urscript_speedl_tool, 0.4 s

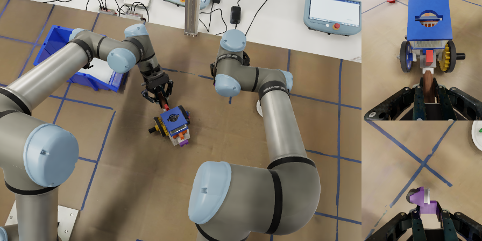R 159 907 446, 0 100 0, 42 0 -91, 34. L -70 909 366, 27 80 -54, -89 0 -45, 23. Camera 972, 0 95 31, 100 0 0

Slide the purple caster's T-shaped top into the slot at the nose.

speedl(in_tool([0.000, 0.000, 0.000, 0.00, 0.00, 0.00]), a=5) # right
rq_move(230) # right
speedl(in_tool([0.001, -0.010, -0.001, -0.08, 0.00, 0.12]), a=5) # left
rq_move(254) # left
